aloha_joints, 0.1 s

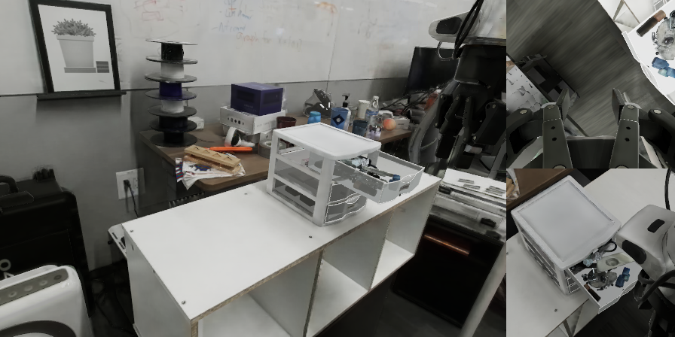R joints 14 -18 -20 -141 0 123 -56, 431 -27 233, -2 12 -99, 77 -63 -9, 51. Camera 272 515 393, 70 -59 -40, -61 -79 7
[0.249, -0.308, -0.349, -2.466, 0.000, 2.148, -0.974, 0.57]

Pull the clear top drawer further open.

[0.274, -0.168, -0.380, -2.356, -0.040, 2.183, -1.206, 0.57]
